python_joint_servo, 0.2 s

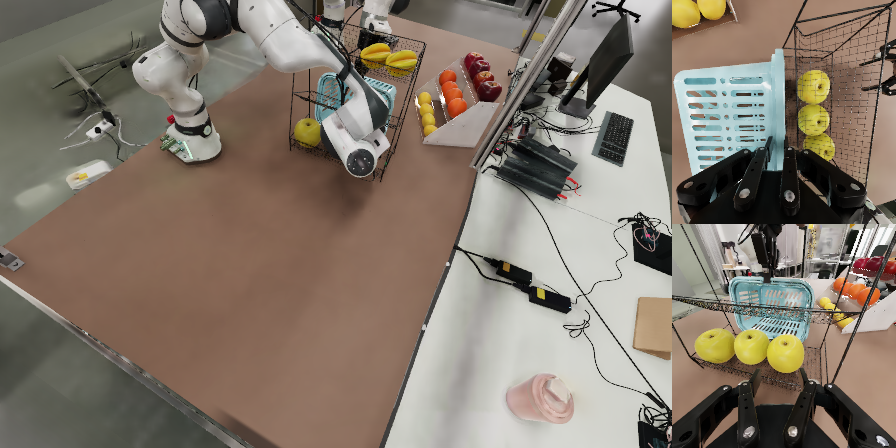R joints 3 36 -6 -96 54 96 -137, 582 -343 154, -29 77 -58, 94 35 0, 63. L joints -30 36 -30 -84 10 127 -60, 442 -87 233, 0 -25 -97, 5 -97 25, 22. Camera 862 -1146 877, -22 53 -82, 88 47 7
right.servo_j([0.048, 0.624, -0.106, -1.673, 0.940, 1.682, -2.394])
right.gripper.move(0.063)
left.servo_j([-0.518, 0.630, -0.524, -1.462, 0.177, 2.224, -1.051])
left.gripper.move(0.022)

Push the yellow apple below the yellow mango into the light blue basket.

right.servo_j([0.038, 0.673, -0.086, -1.709, 1.017, 1.731, -2.440])
left.servo_j([-0.542, 0.658, -0.494, -1.410, 0.201, 2.205, -1.094])
left.gripper.move(0.000)
